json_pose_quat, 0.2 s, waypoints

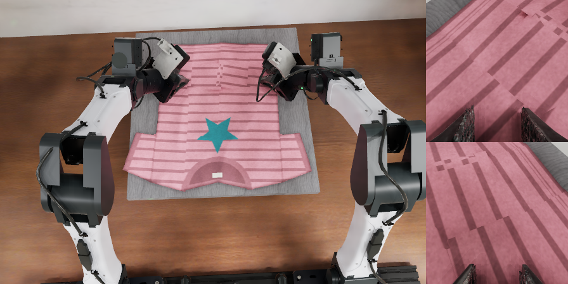R 509 -126 118, 46 63 -63, 84 -53 10, 30. L 519 98 116, 48 -60 -64, -79 -61 -1, 34. Camera 24 24 911, 36 0 -93, -4 -100 -1
{"right": {"position": [0.509, -0.126, 0.118], "rotation": [0.170, -0.778, -0.456, -0.397], "gripper": 0.030}, "left": {"position": [0.519, 0.098, 0.116], "rotation": [0.182, 0.814, -0.400, 0.381], "gripper": 0.034}}

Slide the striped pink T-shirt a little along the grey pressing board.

{"right": {"position": [0.475, -0.115, 0.103], "rotation": [0.176, -0.788, -0.457, -0.373]}, "left": {"position": [0.479, 0.100, 0.106], "rotation": [0.190, 0.816, -0.404, 0.367], "gripper": 0.033}}
